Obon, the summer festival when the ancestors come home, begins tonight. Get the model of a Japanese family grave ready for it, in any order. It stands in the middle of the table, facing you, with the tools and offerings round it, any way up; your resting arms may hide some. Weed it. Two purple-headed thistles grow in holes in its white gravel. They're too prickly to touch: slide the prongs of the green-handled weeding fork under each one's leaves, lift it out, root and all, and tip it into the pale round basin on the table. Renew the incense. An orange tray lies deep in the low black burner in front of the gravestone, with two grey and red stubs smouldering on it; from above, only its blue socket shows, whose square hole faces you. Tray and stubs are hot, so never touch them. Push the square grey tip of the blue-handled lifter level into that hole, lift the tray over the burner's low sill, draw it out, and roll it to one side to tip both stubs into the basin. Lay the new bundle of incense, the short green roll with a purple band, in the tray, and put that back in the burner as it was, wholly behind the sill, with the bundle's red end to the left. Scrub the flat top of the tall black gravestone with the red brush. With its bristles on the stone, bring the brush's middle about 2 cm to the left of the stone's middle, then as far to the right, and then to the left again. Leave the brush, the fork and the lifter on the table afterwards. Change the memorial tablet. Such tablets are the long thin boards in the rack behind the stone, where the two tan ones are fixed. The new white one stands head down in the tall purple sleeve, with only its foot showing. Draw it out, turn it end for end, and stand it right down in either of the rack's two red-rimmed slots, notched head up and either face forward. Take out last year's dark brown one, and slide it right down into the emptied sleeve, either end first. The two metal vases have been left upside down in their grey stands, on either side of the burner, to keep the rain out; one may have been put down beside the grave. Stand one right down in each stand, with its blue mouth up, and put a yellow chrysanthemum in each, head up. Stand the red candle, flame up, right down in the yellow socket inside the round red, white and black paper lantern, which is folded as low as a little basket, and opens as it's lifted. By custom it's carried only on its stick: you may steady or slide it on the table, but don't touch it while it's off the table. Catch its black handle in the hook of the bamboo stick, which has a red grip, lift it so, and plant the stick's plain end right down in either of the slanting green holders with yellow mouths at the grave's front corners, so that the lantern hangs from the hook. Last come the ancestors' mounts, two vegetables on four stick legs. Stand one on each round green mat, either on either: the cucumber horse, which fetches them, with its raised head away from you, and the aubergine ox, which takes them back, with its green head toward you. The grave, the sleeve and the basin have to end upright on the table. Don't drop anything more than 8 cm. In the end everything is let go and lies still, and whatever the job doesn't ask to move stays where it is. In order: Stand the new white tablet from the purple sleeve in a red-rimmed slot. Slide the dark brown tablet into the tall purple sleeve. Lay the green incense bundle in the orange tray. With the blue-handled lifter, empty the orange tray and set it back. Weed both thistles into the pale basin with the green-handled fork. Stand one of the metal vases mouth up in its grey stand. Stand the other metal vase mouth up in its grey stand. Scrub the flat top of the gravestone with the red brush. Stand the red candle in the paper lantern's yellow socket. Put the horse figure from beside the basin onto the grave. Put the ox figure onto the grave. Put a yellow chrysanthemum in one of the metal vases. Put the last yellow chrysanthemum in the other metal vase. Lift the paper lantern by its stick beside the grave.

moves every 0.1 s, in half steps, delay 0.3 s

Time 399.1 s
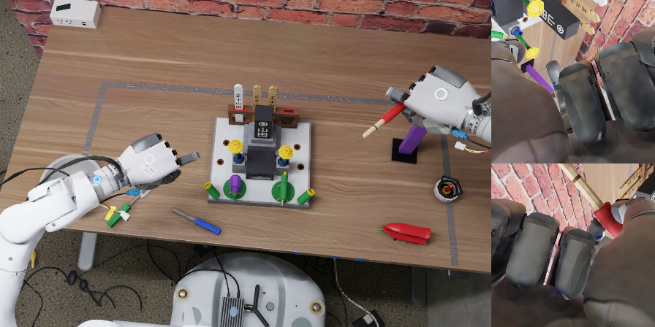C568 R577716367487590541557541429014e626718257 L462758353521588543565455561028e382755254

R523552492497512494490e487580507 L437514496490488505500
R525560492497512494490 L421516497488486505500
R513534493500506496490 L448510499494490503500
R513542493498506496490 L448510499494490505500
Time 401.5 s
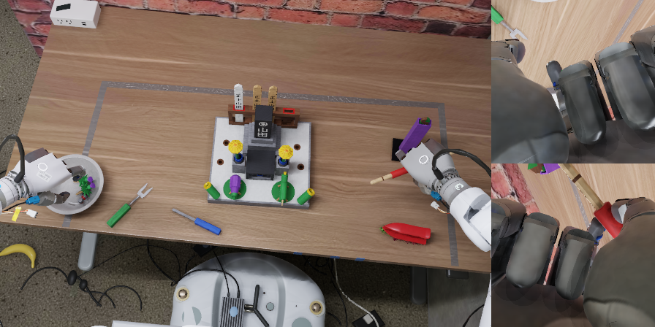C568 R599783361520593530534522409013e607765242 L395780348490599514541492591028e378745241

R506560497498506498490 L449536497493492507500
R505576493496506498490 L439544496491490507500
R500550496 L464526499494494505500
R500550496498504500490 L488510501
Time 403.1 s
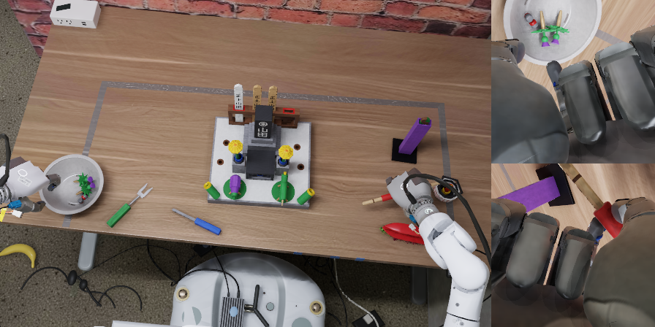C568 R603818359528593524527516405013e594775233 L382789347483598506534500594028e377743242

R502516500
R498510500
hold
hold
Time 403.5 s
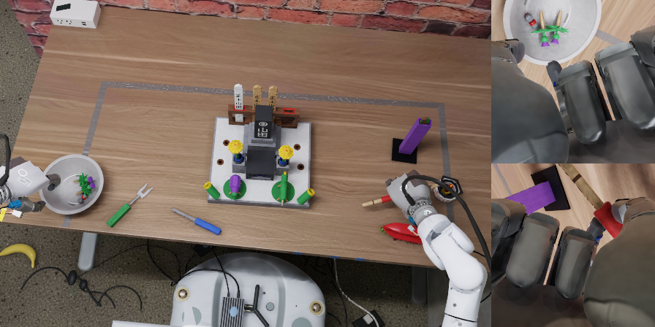C568 R603821359528593524526516405013e594776233 L382789347483598506534500594028e376742241

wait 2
L509482505497494484500
L517464510493488469500
L513462515491486465500
L513468513491486467500
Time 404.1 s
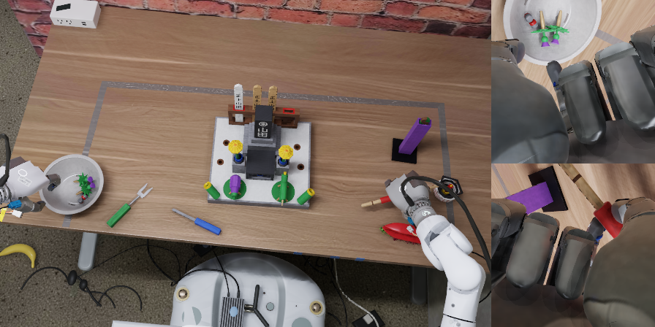C568 R603821359528593524526516405013e593776233 L384785348491599505532498595028e375740242

L517474514491486467500
L519474514491486465500
L522476516491486465500
L524478516491486465500
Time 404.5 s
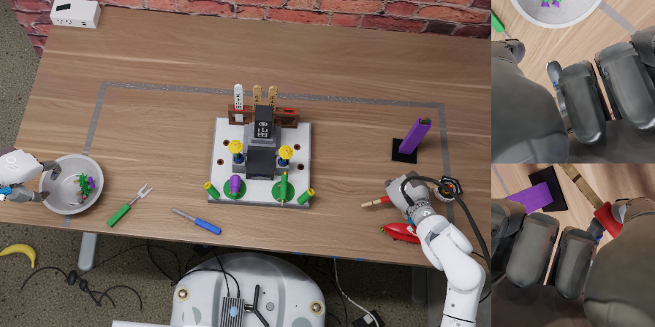C568 R603821359528593524526516405013e593776233 L388778351513599501524496597028e374736245

L528480517489486465500
L530482517489486465500
L532484519491486465500
L532484519491486465500
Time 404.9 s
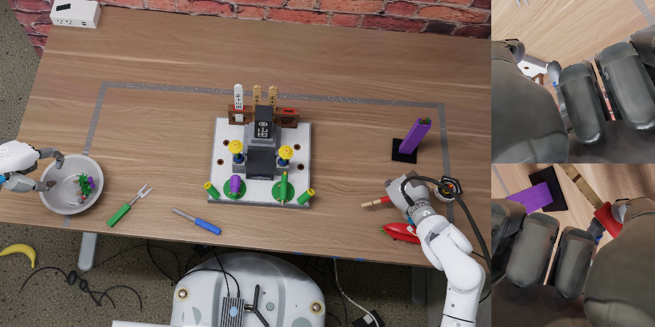C568 R603821359528593524526516405013e593776233 L393771355538592498513496599028e373734247

L534484519491488465500
L536486521493488465500
L536488523493486465500
L538486521492486463500
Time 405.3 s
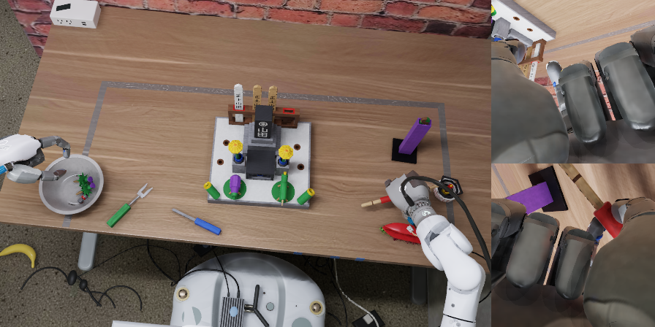C568 R603821359528593524526516405013e593776233 L400766360563578498502501600028e374735247

L538488521492488463500
L538490521493488465500
L538492521493488465500
L540492520492488463500
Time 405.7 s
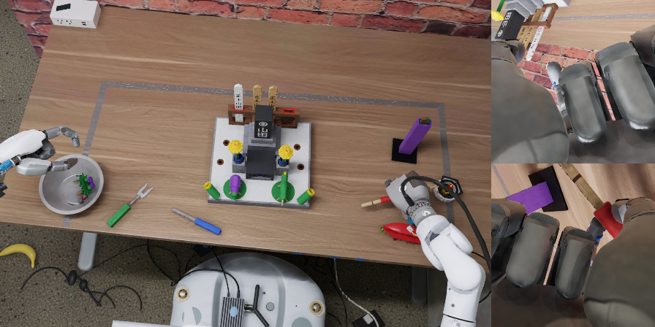C568 R603821359528593524526516405013e593776233 L407762365581559502492506600028e375738246

L538494521490488463500
L538494519490488463500
L536494519492488463500e517538488
L536496519492488463500e521542488
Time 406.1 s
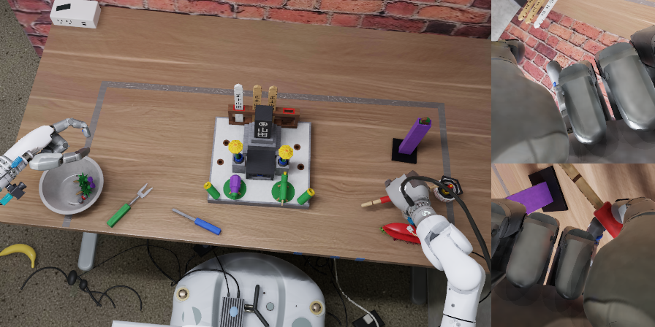C568 R603821359528593524526516405013e593776233 L414760370593537508486515598028e377743244

L536496519494486462500
L534494515495488466500
L525500508496494478500
L519500506496494480500
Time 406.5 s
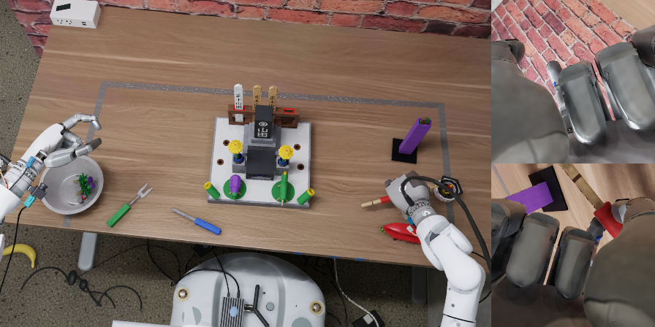C568 R603821359528593524526516405013e593776233 L419758374598515516481522596028e379748242

L517498510496492476500
L519500508496494476500
L515500505497496486500
L513498505497496486500
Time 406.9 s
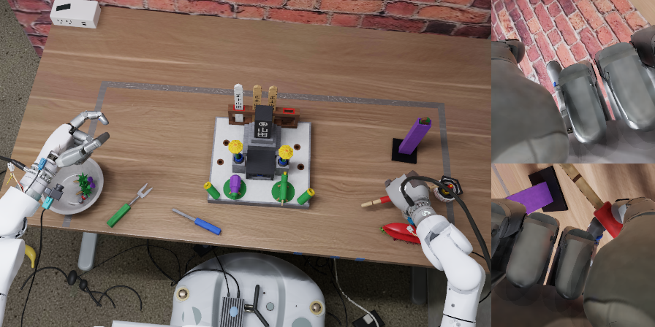C568 R603821359528593524526516405013e593776233 L423758376598498522480529593028e382753241

L513498507498494480500
L517502506496492476500
L515502505496494482500
L510500501499498492500
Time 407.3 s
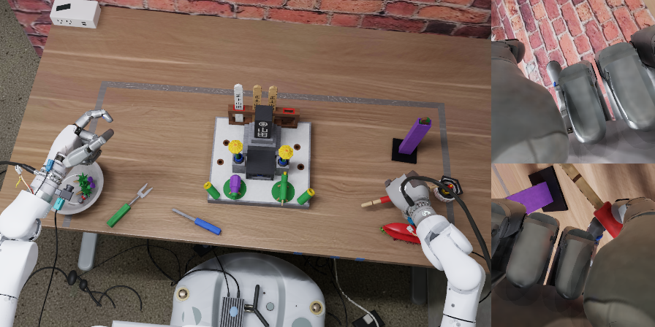C568 R603821359528593524526516405013e593776233 L425758377596488526479533592028e384756240

hold
hold
hold
hold
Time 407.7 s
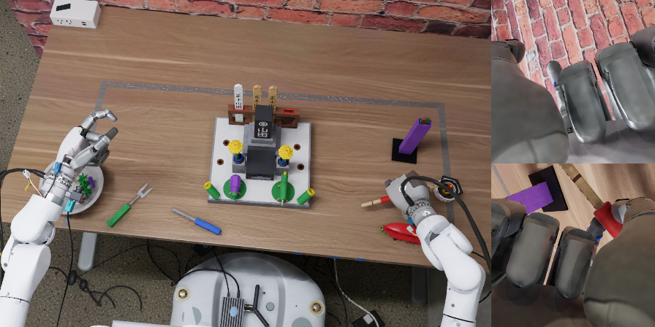C568 R603821359528593524526516405013e593776232 L427758378594483528479536591028e386758239

R496458478499504512490
R492418457498508524490
R499394448501508528490
R503396443499508528490
R503400443497510528490
R501400446497510530490
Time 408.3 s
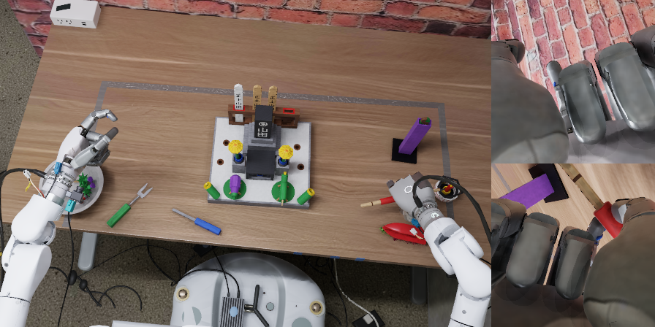C568 R600808353514597522520519404013e594775230 L427758378594482528479535591028e386759239

R499406450497510532490
R499412452497510532490
R496418458497510534490
R494424462497510534490e518466458
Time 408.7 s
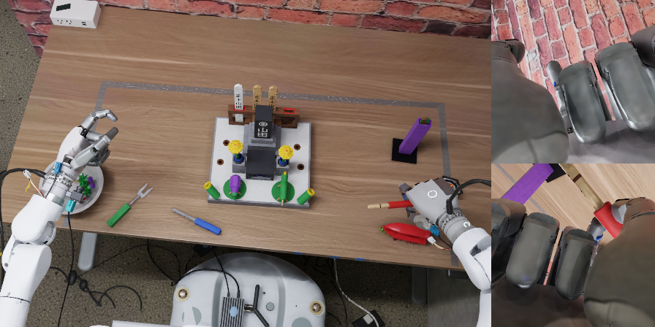C568 R598788342491598520509521403013e598770224 L427758378594482528479535591028e386759239

R495432468497510534490e518464456
R493440469495510535490
R492446475495510535490
R490448481497510534490
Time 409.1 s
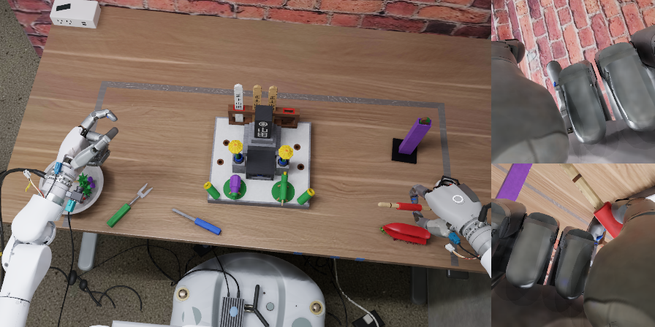C568 R596770334464591520495520402013e600765217 L427758378594482528479535591028e386759239

R489454487497510536490e503478470
R489458491497510536490e503476468
R489470495495508535490
R488472501497508536490
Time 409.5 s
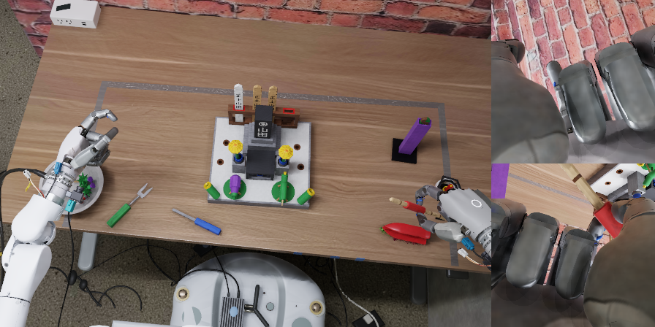C568 R594760331444580522485517403013e600763213 L427758378594482528479535591028e386759239

R489476509497510536490
R487480511497510536490e487506491
R486482517498508538490e487508495
R486488521498508538490
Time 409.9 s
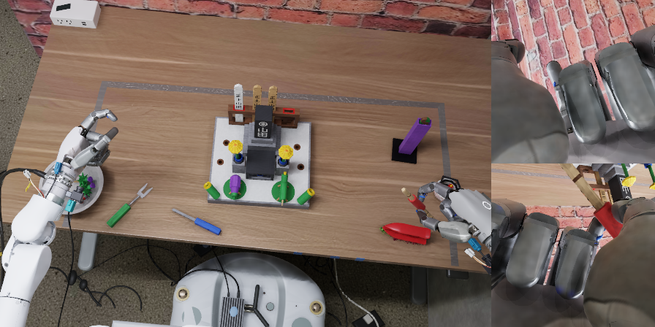C568 R592755331427564524475509403013e600762210 L427758378594482528479535591028e386759239

R487494527498508538490
R487494531498510538490
R489498537498510538490
R488500541497508536490
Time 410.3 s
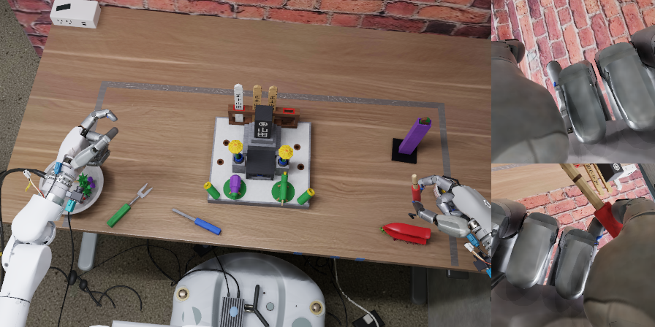C568 R589752336413540530467498406013e596765210 L427758378594482528479535591028e386759239

R488504547500508538490
R489506551500508538490
R489510557498508538490
R492510561498508538490
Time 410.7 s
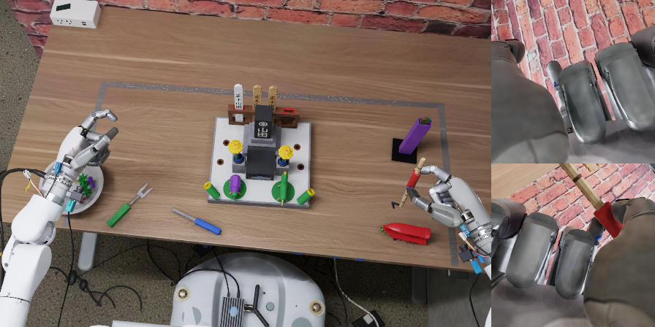C568 R587752345408517535463488408013e592770214 L427758378594482528479535591028e386759239

R492512563499508536490
R493512557499506532490
R494508547500504526490
R498506538500504520490
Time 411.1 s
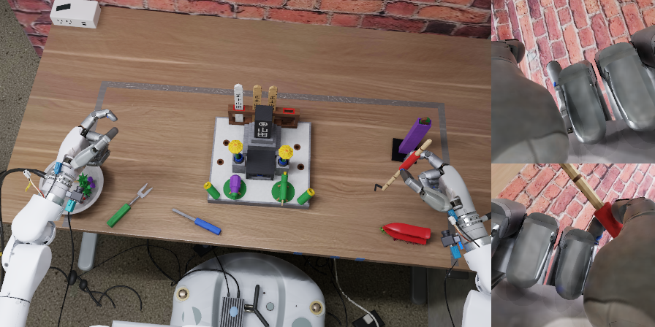C568 R586755355409496540461477411013e589775219 L427758378594482528479535591028e386759239

R497504532500504516490
R498504526499504512490
R498502520501502510490
R500502516501502508490
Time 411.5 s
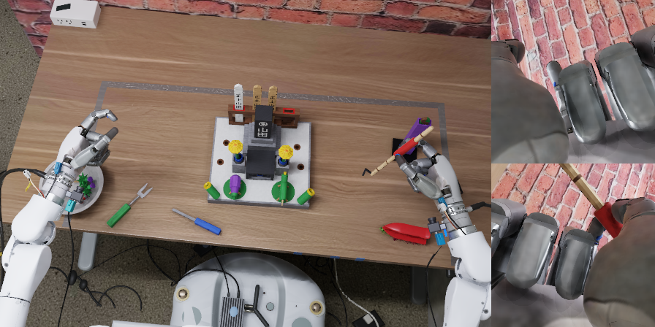C568 R585757363411483543462471412013e585779225 L427758378594482528479535591028e386759239

R500502516501502508490
R500500516501502508490
R500502516501500508490
R499500512
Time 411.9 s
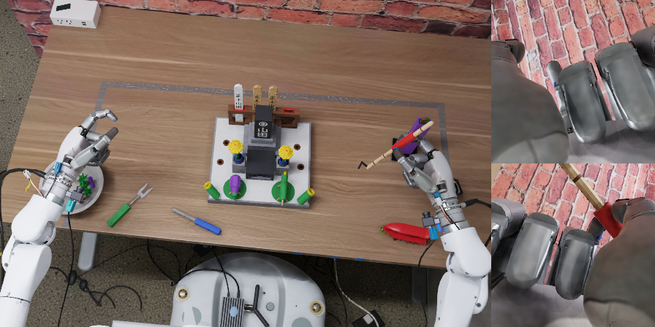C568 R585758366413478545463469413013e583781228 L427758378594482528479535591028e386759239

R501500506
hold
hold
hold
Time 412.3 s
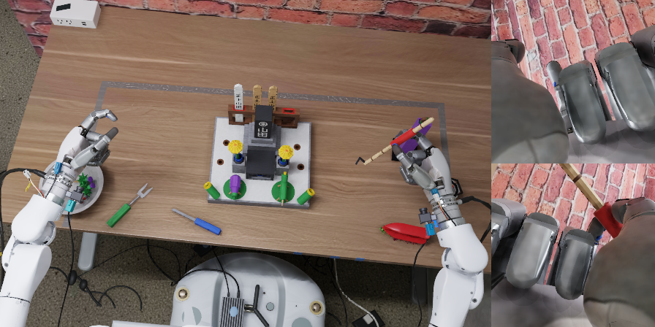C568 R585758369414475545464467413013e583781230 L427758378594482528479535591028e386759239

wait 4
R502500500499494486490
R504500498499488472490
R510498499501486464490
R512500499501484464490
R512504499501484464490
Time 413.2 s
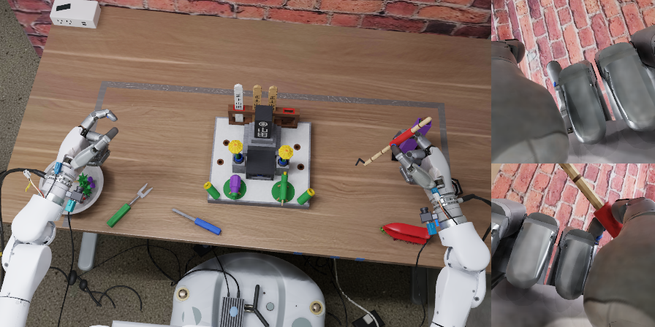C568 R585759368410483541465470411013e586780232 L427758378594482528479535591028e386759239

R512504499501484464490
R512506499501486464490
R512508499501486464490
R510510497501484464490
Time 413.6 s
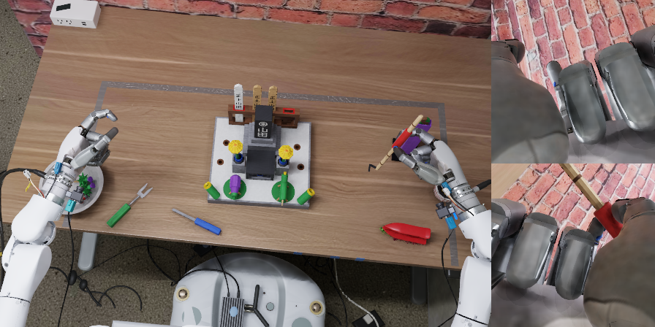C568 R586760367405506530470479407013e596774236 L427758378594482528479535591028e386759239

R510512497501484464490
R510512499501486464490
R510514499501486464490
R510518497499486464490
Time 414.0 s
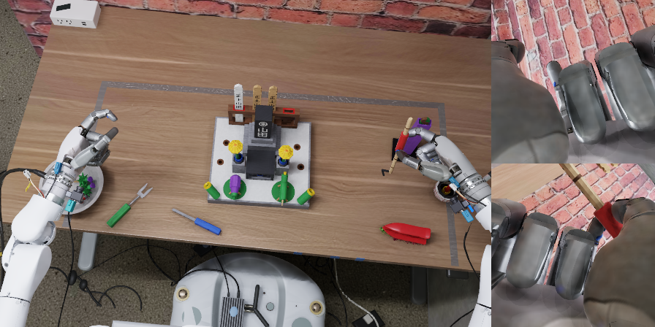C568 R588762367407530520475487404013e604768240 L427758378594482528479535591028e386759239

R510520497499486464490
R510520497499486464490
R508522497499486464490
R508524497499486464490
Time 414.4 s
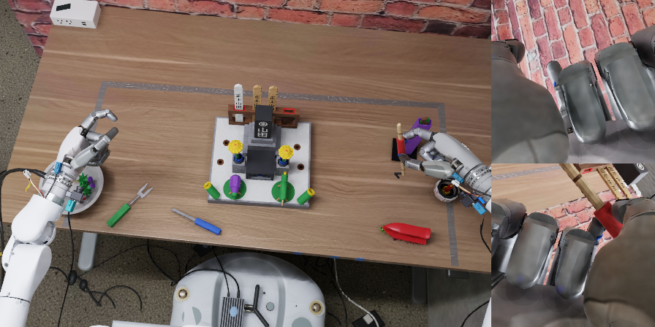C568 R590766366416553511482491402013e610761244 L427758378594482528479535591028e386759239

R508528497498486462490e529456509
R510530497498486462490e527454508
R510534495498486462490
R507538493497488464490
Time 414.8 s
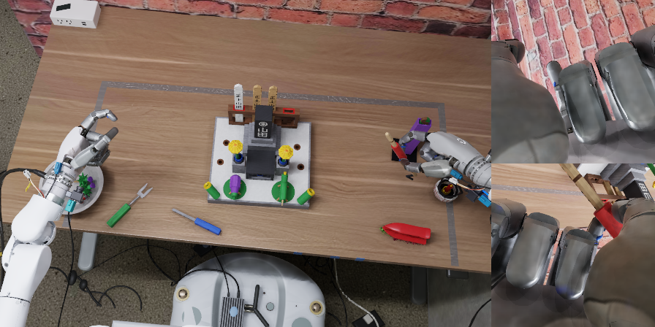C568 R591771365431572503490494401013e615755246 L427758378594482528479535591028e386759239

R506534495497488464490
R504534496498488462490
R504536496498488462490
R501542494496486462490
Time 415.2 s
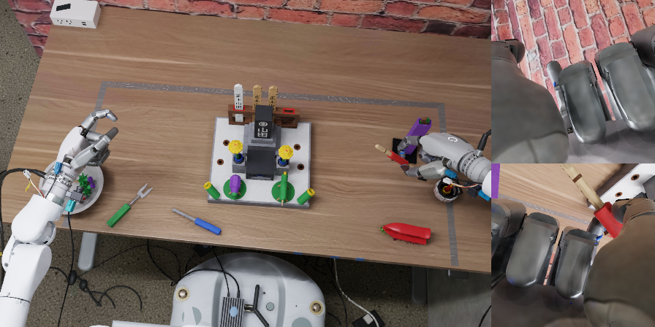C568 R593778364452588496497493400013e619748248 L427758378594482528479535591028e386759239

R501546494496488462490
R500546496497488464490
R498548496497488464490
R500554496496490462490
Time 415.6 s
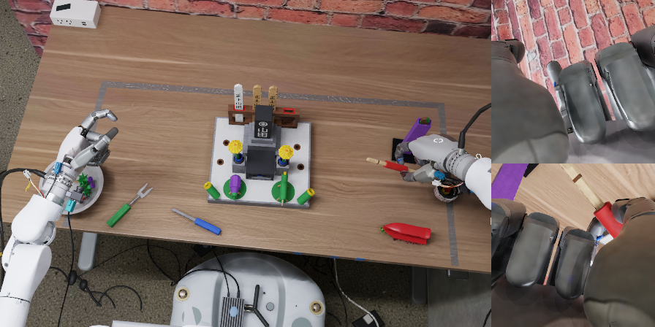C568 R595788363481598491503491400013e621743249 L427758378594482528479535591028e386759239

R500552496496490462490
R495552494497490466490e493516515
R496546496497492472490e489524515
R490538499498494480490
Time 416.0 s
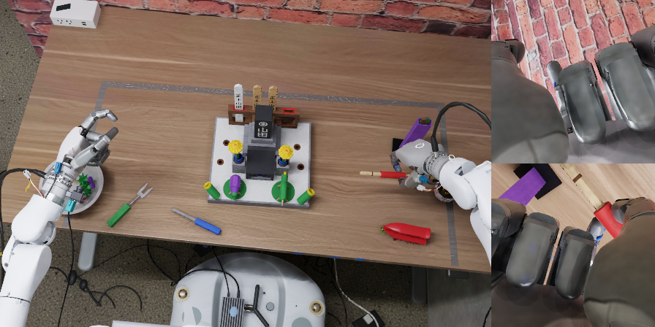C568 R597799363508599488507487401013e621742251 L427758378594482528479535591028e386759239

R494528501498496482490
R494522501499498486490
R494518501499498490490
R496514500499498490490
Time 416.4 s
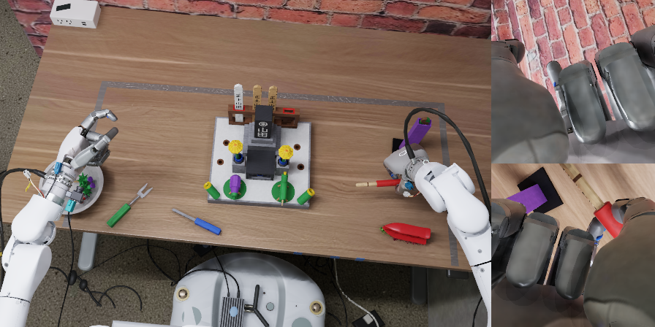C568 R597806362523596487508484402013e620744253 L427758378594482528479535591028e386759239

R498512500499498490490
R494512501499496492490
R496514500499498492490
R496510500499498494490
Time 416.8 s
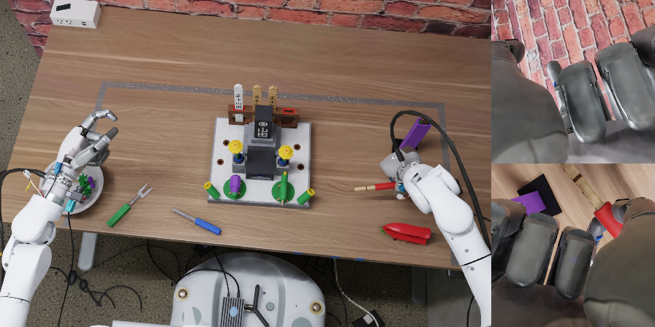C568 R597809362531594486508483402013e619746255 L427758378594482528479535591028e386759239

R494504501
hold
hold
hold
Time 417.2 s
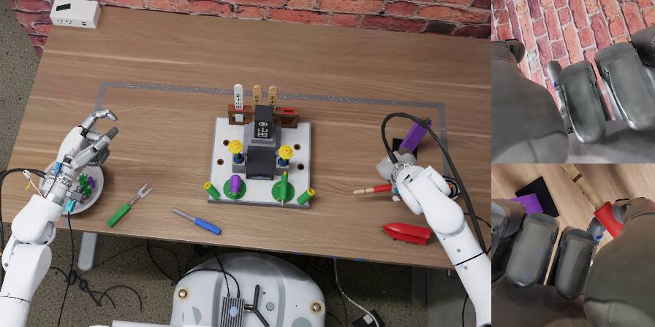C568 R597811362534593485508482402013e619746255 L427758378594482528479535591028e386759239

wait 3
R512516497512492501490
R523534492524486504490
R536552475524484502490
R535560465522484502490e494508410
R533550469516488502490e488520433
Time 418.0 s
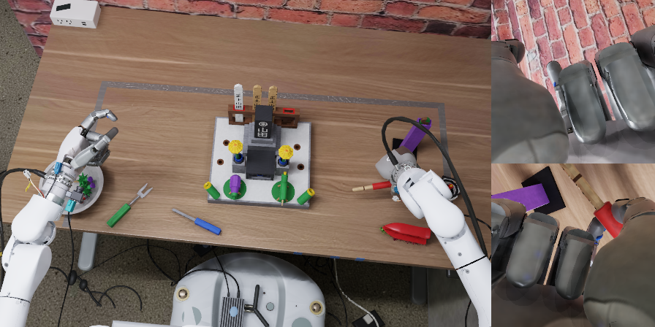C568 R598813364533594502516496401013e620745248 L427758378594482528479535591028e386759239

R528540473508496503490
R527520487
R522510496
R522504502
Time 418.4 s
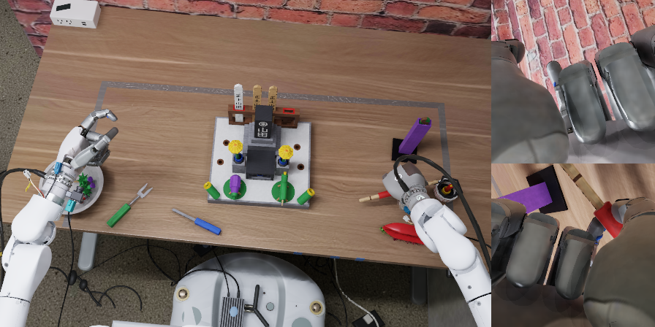C568 R603820361531594515524507403013e620745238 L427758378594482528479535591028e386759239

R522500504
R524498504
R524498504e498506502
R524500504e496508502
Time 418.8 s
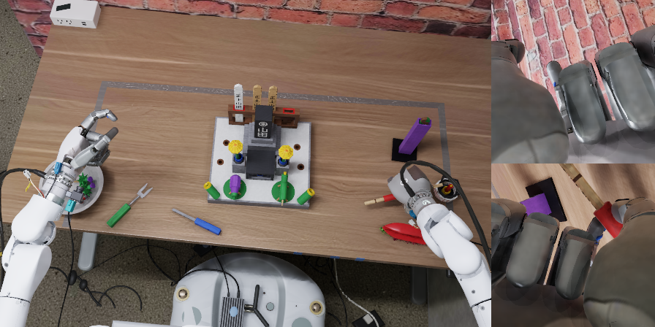C568 R606821360531594514523507403013e619745236 L427758378594482528479535591028e386759239

R523500506
R521498506
R518498504
R512492503
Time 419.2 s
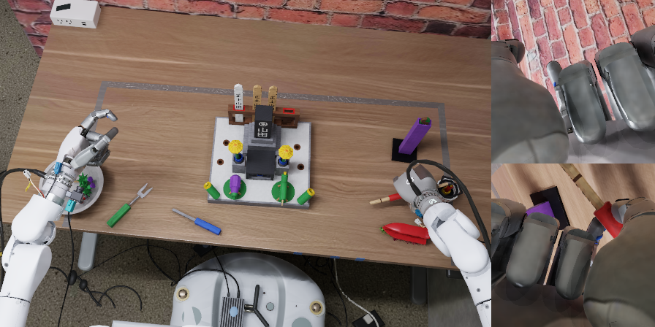C568 R610821361531594514523507403013e619746237 L427758378594482528479535591029e386759239

R508488501
R504482500
R502480498
R502480500500498498490
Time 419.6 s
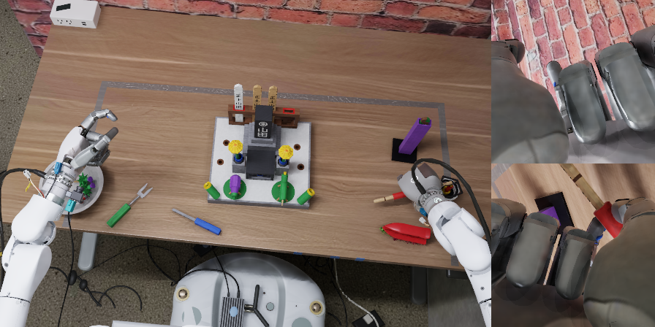C568 R612820362531594515523508403013e619745237 L427758378594482528479535591029e386759239

R504484500501498494490e498506496
R506490499503500488490e495510492
R504494500502500484490
R502496500502500482490
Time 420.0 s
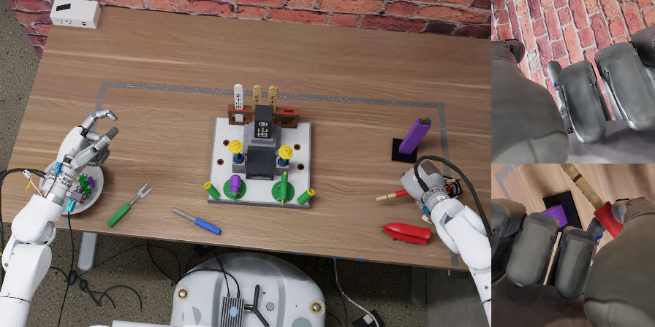C568 R613816362533593515524507403013e620744237 L427758378594482528479535591029e386759239

R502498500504500482490
R502498500504500482490
R504498498502500482490
R504496498502500480490
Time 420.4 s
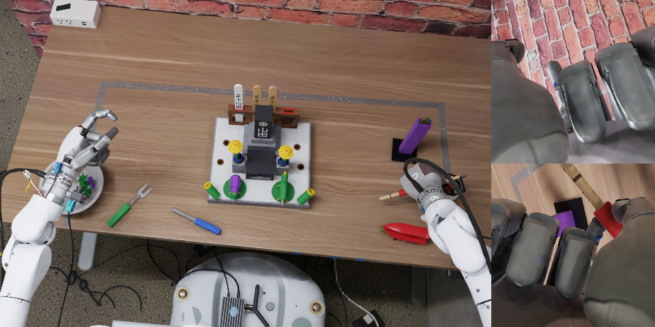C568 R614815362545587518524507403013e619745236 L427758378594482528479535591029e386759239

R506492499504500480490
R506490499506498477490
R508490499506498475490
R506490499504500476490
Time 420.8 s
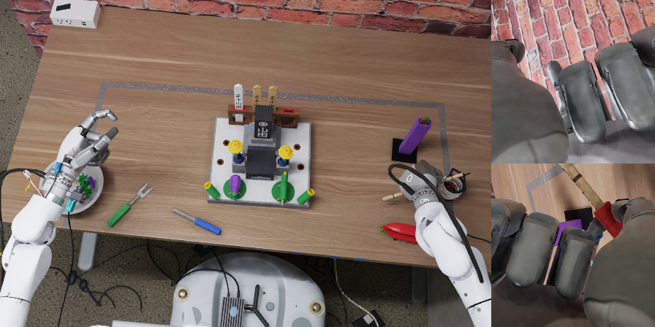C568 R616813363557580520525506403013e619746235 L427758378594482528479535591029e386759239

R506490499504500478490e494512503
R508482503506500477490e494512503
R508478503504500478490
R508474503504500476490
